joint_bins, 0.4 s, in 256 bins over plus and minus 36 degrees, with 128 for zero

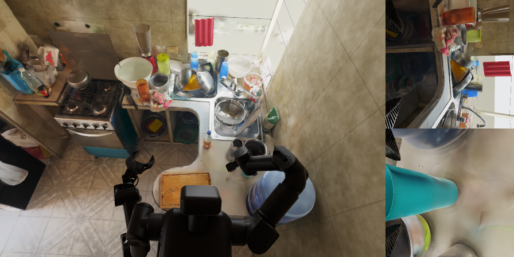R joints -126 -38 153 -122 -20 51 44, 440 -363 126, 17 -42 -89, 93 37 1, 95. L joints 14 7 26 -127 6 35 -37, 486 333 171, 93 -26 -27, -27 -96 1, 95. Camera -103 27 1383, 55 1 -84, 5 -100 2

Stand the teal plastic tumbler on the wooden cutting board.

134 127 129 133 130 126 124 255 128 128 128 128 128 128 128 255
